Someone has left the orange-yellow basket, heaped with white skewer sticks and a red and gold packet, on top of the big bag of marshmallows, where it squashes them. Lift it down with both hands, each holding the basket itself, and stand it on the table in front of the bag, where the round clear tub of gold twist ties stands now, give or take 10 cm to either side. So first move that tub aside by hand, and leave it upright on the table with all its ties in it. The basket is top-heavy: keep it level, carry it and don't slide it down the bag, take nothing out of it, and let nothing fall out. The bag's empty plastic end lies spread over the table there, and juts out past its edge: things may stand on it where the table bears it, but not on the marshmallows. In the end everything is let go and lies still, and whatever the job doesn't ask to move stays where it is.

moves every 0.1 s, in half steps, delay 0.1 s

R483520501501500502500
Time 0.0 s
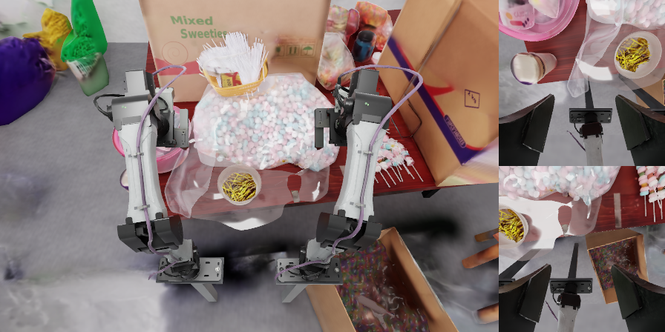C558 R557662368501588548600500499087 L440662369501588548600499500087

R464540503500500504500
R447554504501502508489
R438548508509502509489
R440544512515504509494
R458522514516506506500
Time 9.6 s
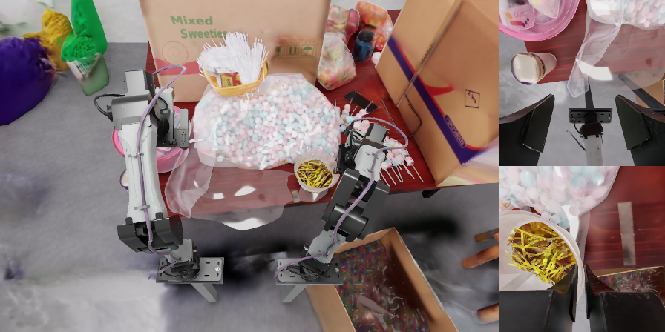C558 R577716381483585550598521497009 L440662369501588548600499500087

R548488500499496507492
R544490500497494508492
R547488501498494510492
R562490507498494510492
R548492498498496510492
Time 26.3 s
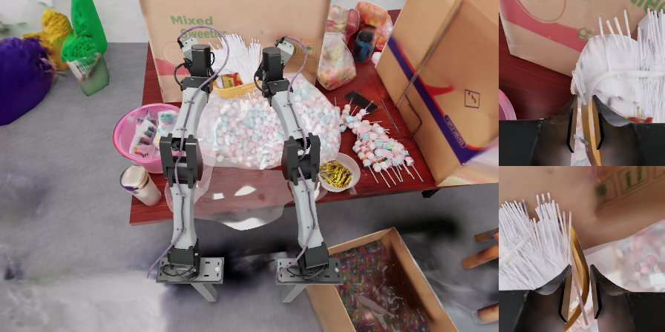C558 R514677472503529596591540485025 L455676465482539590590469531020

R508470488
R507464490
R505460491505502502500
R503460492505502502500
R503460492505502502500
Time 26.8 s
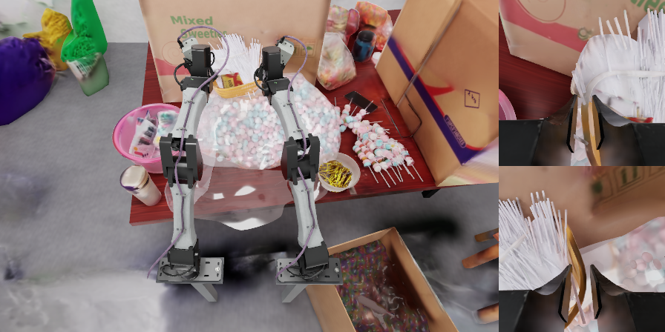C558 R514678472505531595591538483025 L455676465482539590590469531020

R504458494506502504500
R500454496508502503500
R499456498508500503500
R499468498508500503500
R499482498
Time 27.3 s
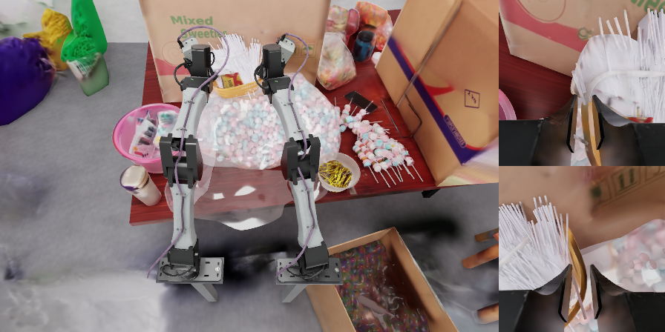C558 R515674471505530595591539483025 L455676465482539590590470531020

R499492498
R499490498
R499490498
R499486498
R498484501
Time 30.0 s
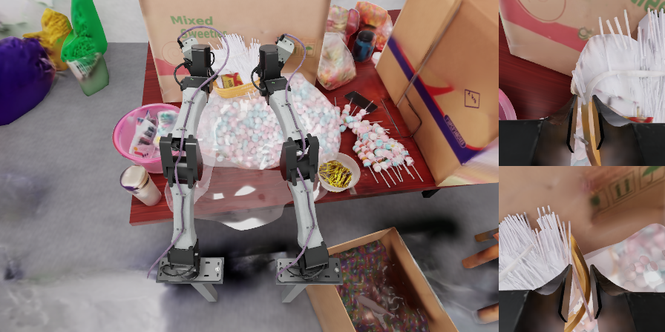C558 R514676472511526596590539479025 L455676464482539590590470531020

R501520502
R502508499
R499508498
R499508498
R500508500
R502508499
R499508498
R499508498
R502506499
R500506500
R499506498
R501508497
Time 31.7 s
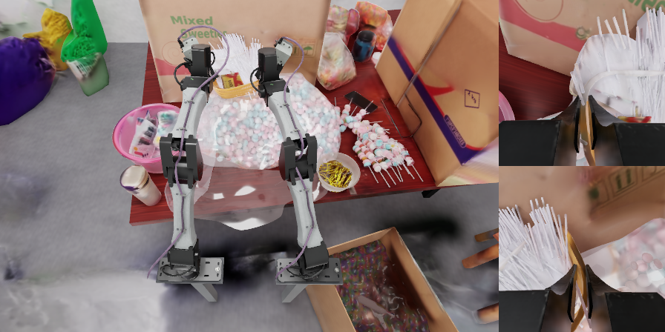C558 R514677473511527596590538479011 L456676465483539591590469530008

R504506498498502501490 L495502498498498501494
R504506498498502501490 L495502498498498501494
R504506498498502501490 L496502500498498501494
R504506498 L495502498
R504506498 L495502498
R504506498 L496502500
R504506498 L496502500
R504506498 L496502500
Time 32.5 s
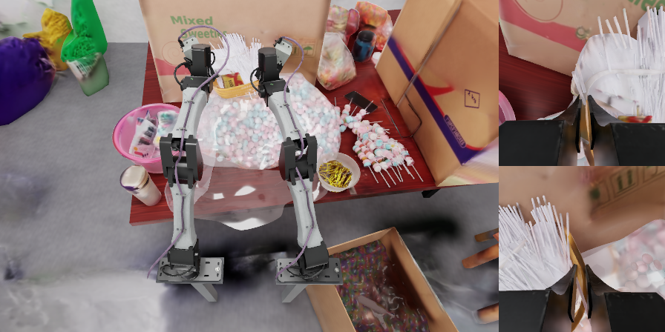C558 R514677473510527596590538480011 L456675464483539590590470530007

R504506498 L496502502
R504506498 L496502502
R504506498 L496502502
R502488490498500501490 L499486492
R500470480501498502490 L500468480
R499442463500496500490 L499442463499500498494
R500412445 L500414445
R502396427498498496490 L501404429499502494494
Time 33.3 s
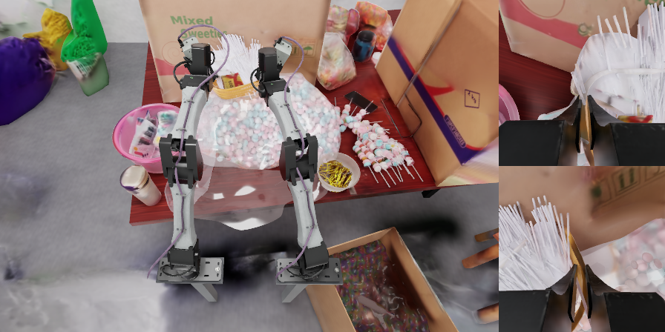C558 R513677471508529595591537481011 L456675462482544588590472532007

R506382412499500494490 L504396417501502488494
R511370412506502493490 L508390420507502486494
R513374437513504494490 L511396447515502484494
R524374437517508494490 L521408453520506480494
R533378426518514492491 L528420450521508478494
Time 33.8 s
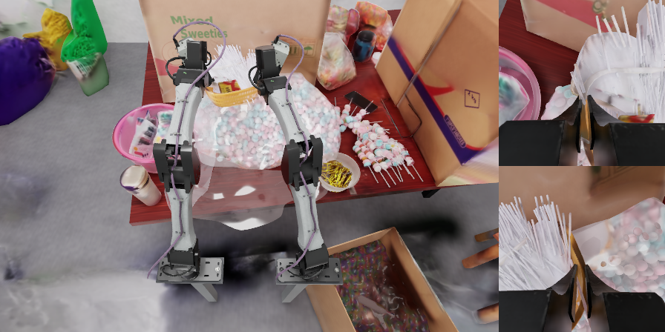C558 R511674458506541591593530480010 L454672448482555581590477536007

R538380413517516490491 L532426444519512474494
R536368438525516491491 L530412465527510477494
R531362466531514495491 L526400490533508481494
R536370458532518499491 L532404488536510482494
R543382435530522499491 L536414473532514483494
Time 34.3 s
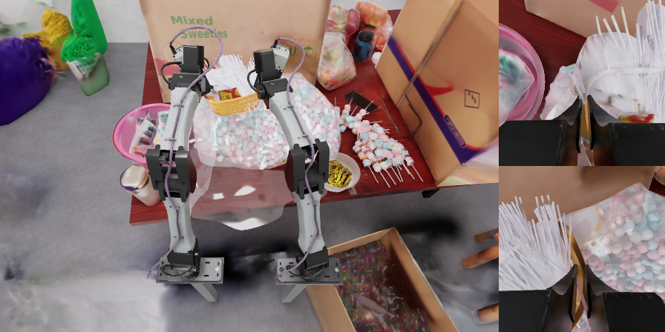C558 R512674447510547588594524477010 L455673438486561578590475536007

R548384412530526499491 L540414458532516483494
R542368442538522501491 L537396479539514485494
R534362474541518503491 L529388502544508485494
R532370492542516505491 L527394516544506487494
R536386468537520505491 L534410502540510486494
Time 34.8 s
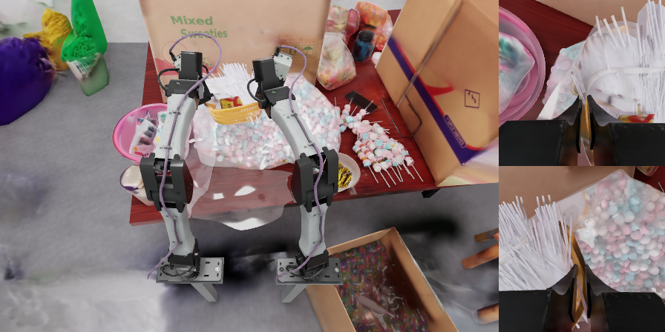C558 R514672435515548587594521473010 L457672429492564577591473532007

R544392441537524503491 L540414482538514487494
R549382419537528503491 L542406468540518486494
R544370443539526504491 L538394487544514485494
R541370464542524505491 L535392504546512486494
R544388456537524505491 L539408498543514487494
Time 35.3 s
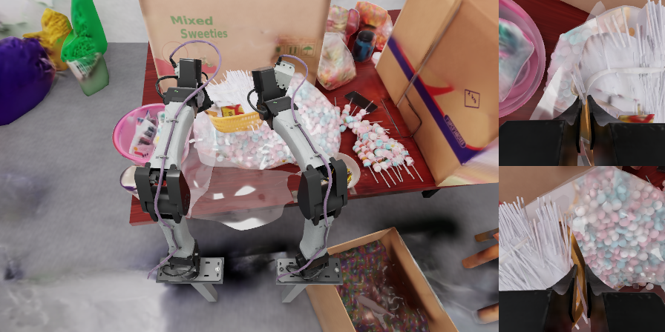C558 R516670424519546586593519469010 L459671420496564577592472528007

R549408434533526505491 L545426482538516487494
R553410417533528505491 L548428465537518485494
R547398435536526506491 L544418480540516486494
R548402432536526506491 L545420478540516486494
R549416429534526507491 L547434472538514487494
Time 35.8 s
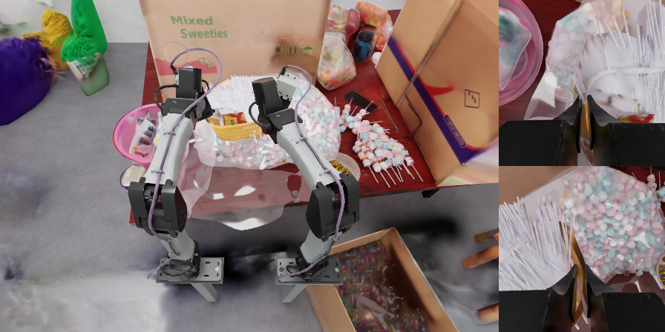C558 R519669411524545586591519464010 L461671411500563578593471523007

R552434415531526506491 L550452460535514486494
R552444415531522506491 L549462454535512486494
R552452420531520506491 L549468454535510486494
R549456429532518508491 L547472459535508486494
R544466441532518508491 L542480468535506486494
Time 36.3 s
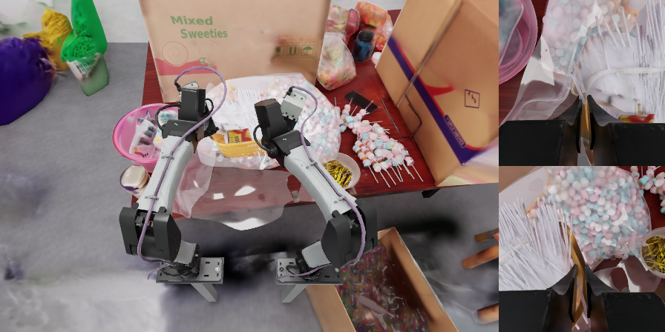C558 R524675393528545585590518460010 L466677395504563577594470519007

R541476449535516509491 L539490474536506488494
R538480457535516509491 L535492480536504488494
R535488465535516509491 L534500489536504488494
R532490474535516509491 L531506497538504487494
R530494480535516509491 L529508502538504487494
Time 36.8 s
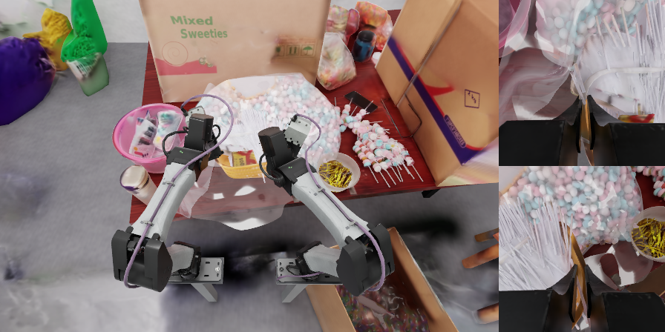C558 R527687381529545585590518460010 L469689384505563577594471518007

R529500487535514509491 L528514509536504488494
R525502493535514509491 L528514518538504487494
R524500500535514509491 L528514523538504487494
R521502504534516507491 L524516524538504487494
R519504509535516509491 L522516530538502487494
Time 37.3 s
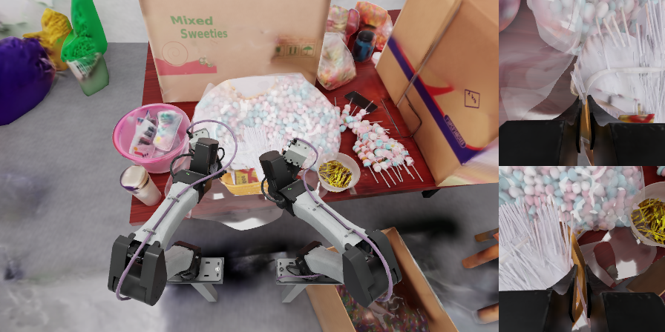C558 R528704375528545584590517460010 L470706378505564577594470518007

R520504511535516509491 L521514532538502487494
R518504516535514509491 L521516532538502487494
R519502518532516508491 L520512535536502488494
R520496520531516506491 L521508537534502489494
R521478521529516507491 L522490538534502489494
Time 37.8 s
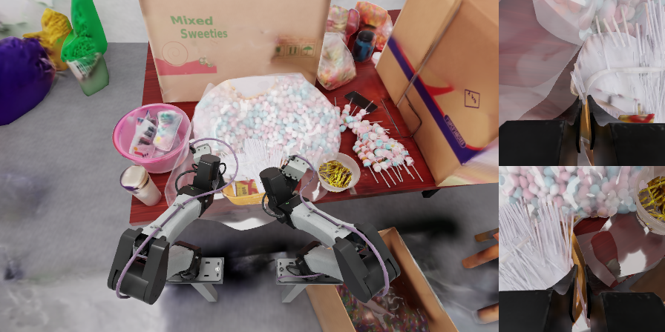C558 R528718373527543586590520461009 L471720376506562578594470517007

R521472521531518506491 L522482538534502489494
R520480515526516504492 L521490532530502489494
R519486513521514504492 L519494527526502490494
R518490510519512503492 L518498520524502489494
R516488506514510502492 L516496517519500489494
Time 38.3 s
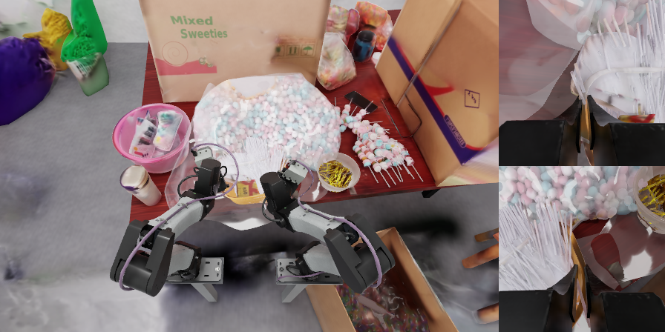C558 R529719375530537588588524460009 L471722379507556583594468514007

R515492504512508503492 L517500512517500490494
R515498500510508502492 L516506510516500491494
R515502500510508502492 L514510507514500492494
R514508498507506501492 L513514505511500491494
R514508496505506502492 L513514501509500491494
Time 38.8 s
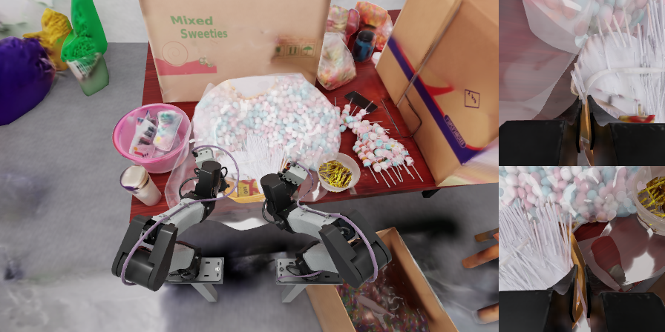C558 R529719376531534589588526459009 L472722380507553585594467513007

R512504497503504503492 L513514499507500492494
R511502495 L512512497507500490494
R511502495 L511512495505500491494
R510504493 L511512495505500491494
R510504493 L511512495505500491494
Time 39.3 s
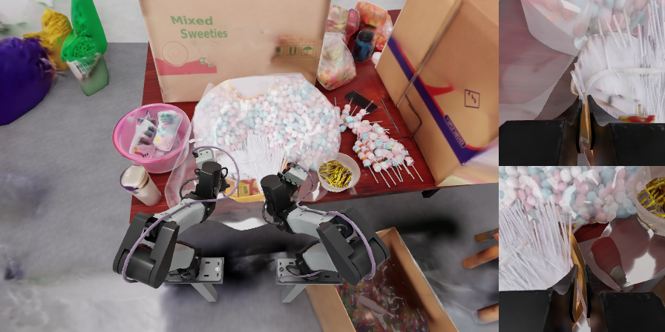C558 R530719376531533589588526459009 L472723380507551586593466513007

R510504493 L512510497505502491494
R511504495 L510506498504502494494
R510504493 L510506498501502493494
R509504496 L510506498501502493494
R509502496 L510506498499502494494
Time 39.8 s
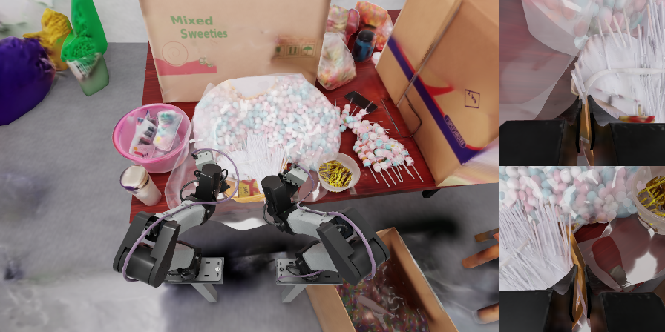C558 R530720376531533589587528460009 L472723380507550587593465512007

R509500496 L510506498499502494494
R507502497 L510506498499502494494
R507502497 L509506496499502494494
R505500498 L507506497
R505500498 L507506497
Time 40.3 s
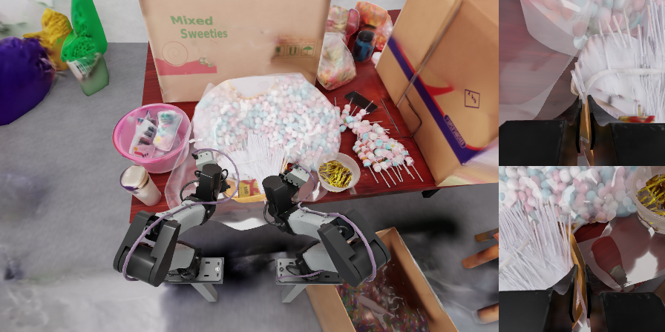C558 R530720376531533589587529459009 L472723380507549587593465512007

R505500498 L507506497
R505500498 L507506497
R505500498 L507506497
R505500498 L507506497
R504500498 L507506497
R504500498 L506506495
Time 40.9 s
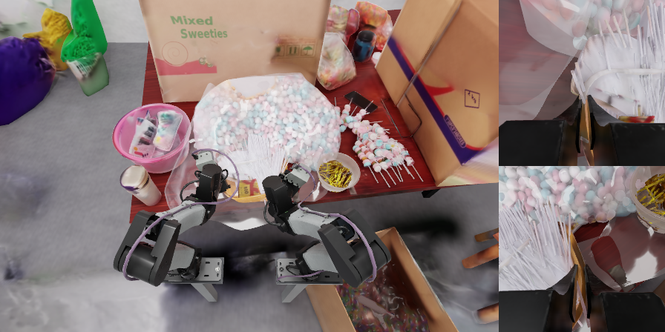C558 R530720375531533589586529459009 L472723380508549587593465512007

L506506495
L506506495
R504500498500502496518 L506506495498502496520
R502500499501502497518 L505506496498502496520
R502500499501502497514 L505504496497502499516
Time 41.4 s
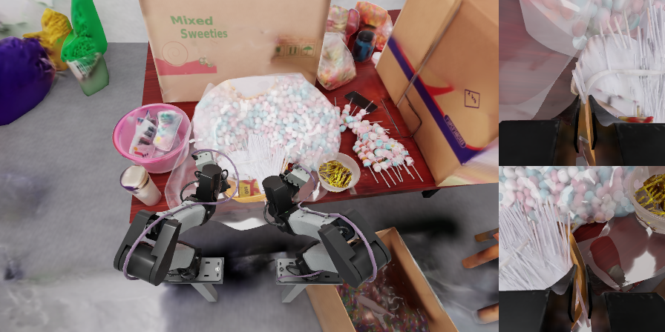C558 R532720375534533588586526457026 L473724380508549587591462514025

R490496507 L501500497500504504500
R490496507 L502498499502506505500
R490496507 L500496500502506505500
R491498504 L500498500502504505500
R490480507508496507500 L499478503508504503500
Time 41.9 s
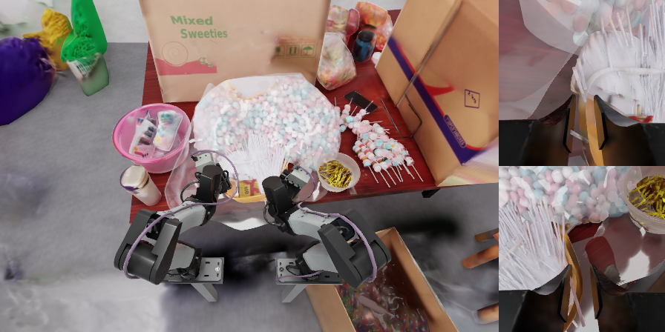C558 R532720375535533588586526456027 L473724380508550586591462513026

R490462507514496511500 L500462504513502499500
R491430509523496516500 L499428507522502495500
R492400510532496523500 L496406506529500491500
R498372510530496522528 L487388499522500495528
R506360504522496519528 L477380493512500497528
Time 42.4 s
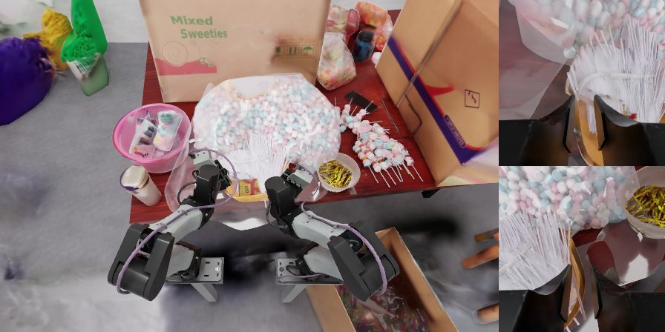C558 R534712373534527590585532458037 L474712380511537592590457506037

R508364503514496516532 L470384492502500499533
R502372504510492513516 L468408488495500502517
R491420504505488511509 L478468481485502507510
R482454504502486510500 L487510482481502506500
R475464509506486513500 L492520486483500506500
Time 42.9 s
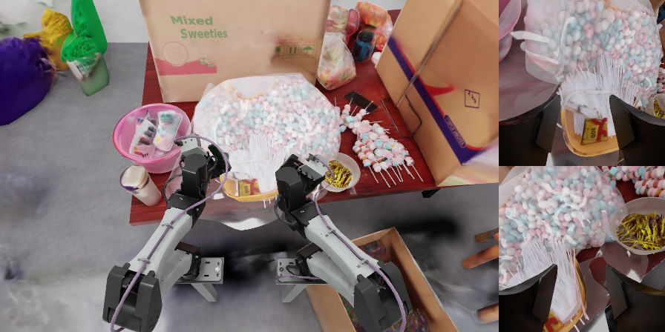C558 R539697372537526589584532456069 L470694380512532594589455503070

R473456512511488515500 L492508493489500505500
R472448517516488517500 L492498497495498502500
R471444519519488518500 L493494499
R475446518519490518500 L494492501
R482458515516494515500 L494492501
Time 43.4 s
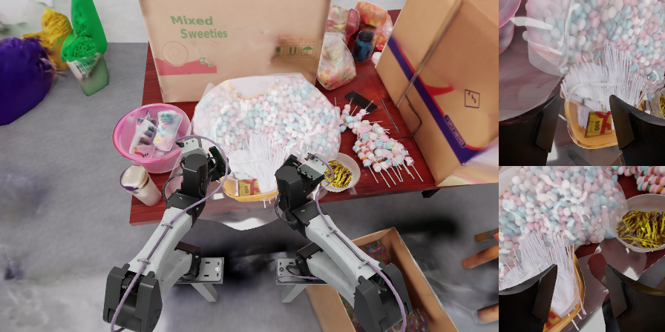C558 R537695372533527590585534459069 L470695379512536593590457505070

R487472510511496510500 L496494500
R493484508508498507500
R495490504507500506500
R499494503504502505500
L501496502
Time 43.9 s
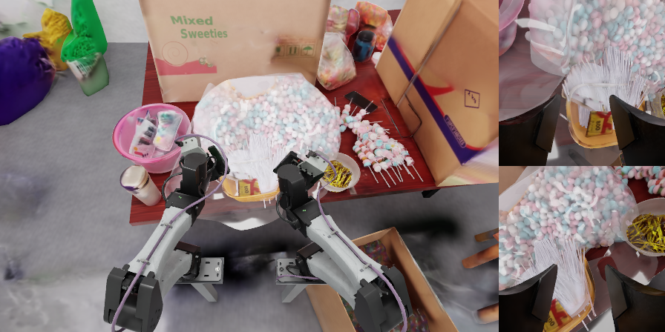C558 R535692374530524592584539463069 L469695379511537592590457506070

L501496502
hold
L501496502
hold
hold
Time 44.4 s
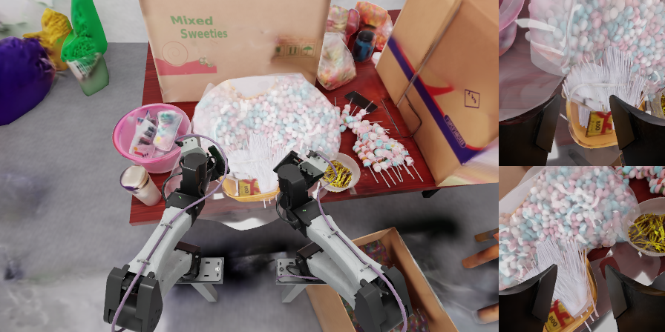C558 R535692374530524592583540462069 L469695379511537592590457506070

hold
hold
hold
hold
hold
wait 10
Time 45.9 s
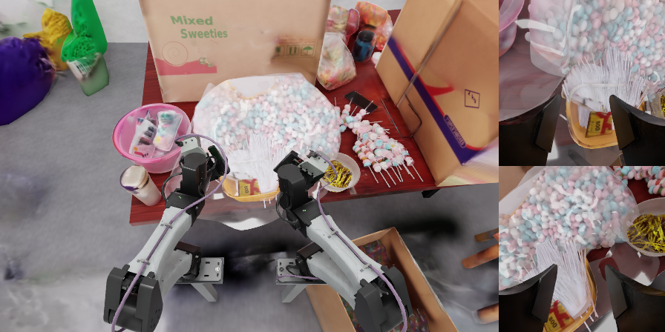C558 R535692374531524592583540462069 L469695379511536593590457506070

hold
hold
hold
hold
hold
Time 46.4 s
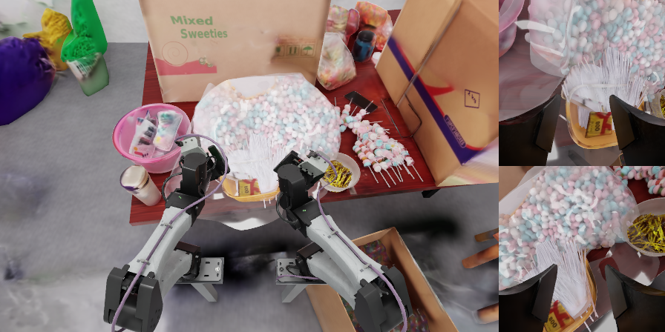C558 R535692374531524592583540462069 L469695379511536593590457506070

done
